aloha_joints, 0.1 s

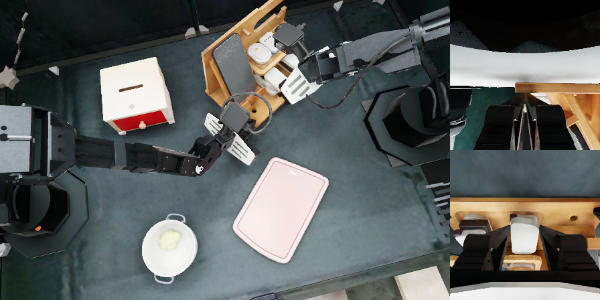R joints -19 -10 48 -28 36 62, 145 -185 64, 36 24 -90, -52 85 1, 38. L joints -2 30 22 -55 -38 33, 89 -80 23, 48 -77 -42, 85 53 -1, 0. Camera -181 22 665, 32 -3 -95, -22 -97 -5
[-0.027, 0.532, 0.388, -0.964, -0.658, 0.574, 0.00, -0.334, -0.182, 0.831, -0.485, 0.634, 1.079, 0.69]

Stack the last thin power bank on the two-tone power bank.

[-0.021, 0.557, 0.409, -0.966, -0.641, 0.564, 0.00, -0.375, -0.138, 0.788, -0.490, 0.621, 1.055, 0.50]
